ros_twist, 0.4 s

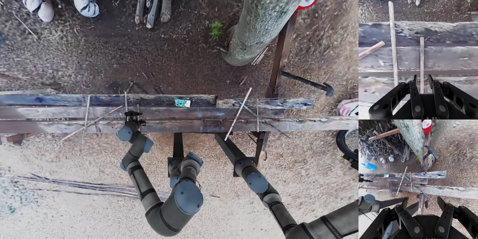R 288 -575 400, 32 38 -87, 12 -93 -36, 88. L 367 527 17, 0 0 -100, -1 -100 0, 38. Camera 618 251 1147, -21 -1 -98, -1 -100 1

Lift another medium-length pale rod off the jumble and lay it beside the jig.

right_twist: {linear: {x: 0.000, y: 0.000, z: 0.000}, angular: {x: 0.00, y: 0.00, z: 0.00}}
right_gripper: {position: 0.088}
left_twist: {linear: {x: -0.001, y: 0.001, z: 0.052}, angular: {x: -0.01, y: 0.00, z: 0.00}}
left_gripper: {position: 0.047}
